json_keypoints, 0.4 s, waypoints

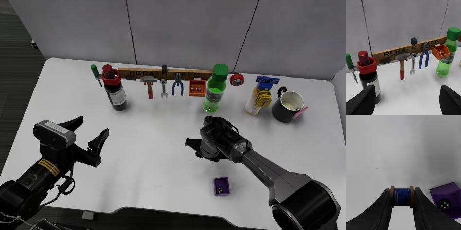R 294 -80 106, 8 1 -100, -23 -97 -3, 21. L 244 217 342, 88 -33 -34, -35 -94 0, 68. Camera -4 -7 938, 46 5 -89, 12 -99 0
{"right": {"points": [284.7, -80.8, 225.4, 299.1, -59.6, 106.4, 289.7, -99.6, 105.2]}, "left": {"points": [138.1, 256.9, 382.7, 228.5, 175.9, 342.5, 259.4, 258.2, 342.3]}}

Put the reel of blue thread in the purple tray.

{"right": {"points": [226.8, -130.7, 199.8, 234.0, -116.0, 80.1, 236.4, -145.4, 80.2]}, "left": {"points": [138.1, 256.9, 382.8, 228.3, 175.7, 342.6, 259.4, 258.5, 342.4]}}
